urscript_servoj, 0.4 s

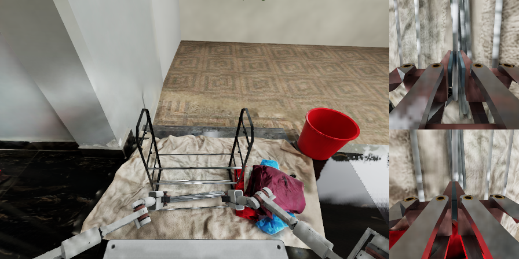R joints 122 -77 -143 -54 31 38 -62, 577 -157 53, 48 24 -85, 87 4 50, 0. L joints -94 -83 143 -68 11 35 29, 572 152 50, 47 -26 -84, -88 -4 -48, 8. Torso joints 106. Base. Camera 113 1 1051, 71 0 -71, 0 -100 0
servoj([2.1360, -1.3413, -2.4876, -0.9372, 0.5417, 0.6571, -1.0788]) # right
rq_move(255) # right
servoj([-1.6492, -1.4421, 2.4999, -1.1810, 0.1847, 0.6172, 0.5145]) # left
rq_move(229) # left
set_torso([0.106])
set_base([0.000, 0.000, 0.0000])

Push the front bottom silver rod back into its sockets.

servoj([2.1057, -1.3065, -2.4688, -1.0316, 0.5131, 0.7040, -1.0520]) # right
rq_move(240) # left
set_base([0.000, 0.000, -0.0003])
